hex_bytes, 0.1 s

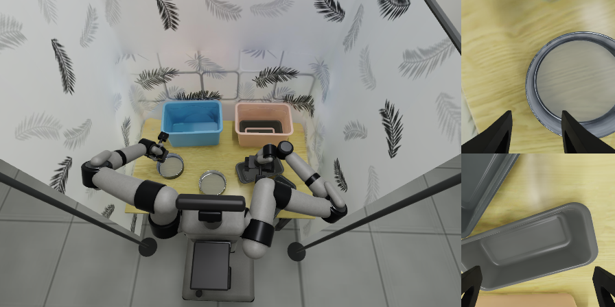R 153 1091 489, 0 100 0, -100 0 6, 89. L -348 1138 588, -9 94 33, 93 20 -31, 40. Camera 1275, 2 88 47, 100 -2 0

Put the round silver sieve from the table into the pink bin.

7E682A8057C481D8350258008008008008008008D7
